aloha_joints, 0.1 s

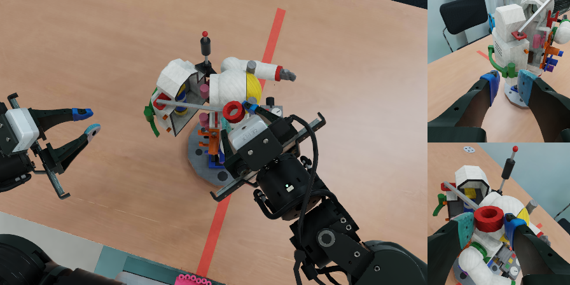R joints 44 56 -67 132 42 -18 -24, 285 -4 337, 67 69 -29, 74 -61 27, 28. L joints 56 -56 -29 110 -36 -34 -23, 237 201 286, 73 -66 -16, -68 -73 -8, 16. Camera 60 -38 912, 30 9 -95, 28 -96 0
[0.974, -0.974, -0.499, 1.916, -0.627, -0.598, -0.398, 0.17, 0.765, 0.982, -1.165, 2.302, 0.733, -0.310, -0.426, 0.29]

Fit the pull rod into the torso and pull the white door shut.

[0.974, -0.974, -0.499, 1.916, -0.627, -0.598, -0.398, 0.17, 0.714, 0.996, -1.170, 2.275, 0.731, -0.312, -0.333, 0.00]
